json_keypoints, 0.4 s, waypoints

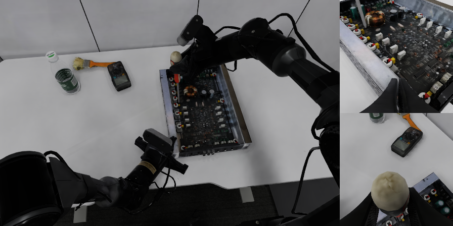R 416 -89 240, 35 66 -67, 87 -49 -4, 28. L 272 -61 63, 72 -53 -45, -60 -80 0, 0. Camera 16 -33 700, 48 -4 -87, -9 -100 0
{"right": {"points": [375.0, -168.5, 319.7, 395.5, -77.3, 240.7, 437.3, -101.0, 238.8]}, "left": {"points": [185.4, 2.5, 116.4, 265.6, -69.4, 62.5, 277.6, -53.3, 62.5]}}

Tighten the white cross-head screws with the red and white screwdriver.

{"right": {"points": [405.5, -184.1, 301.2, 410.9, -89.5, 227.0, 430.5, -93.4, 226.1]}, "left": {"points": [180.0, 10.1, 100.1, 255.7, -58.5, 36.3, 267.8, -42.6, 36.7]}}
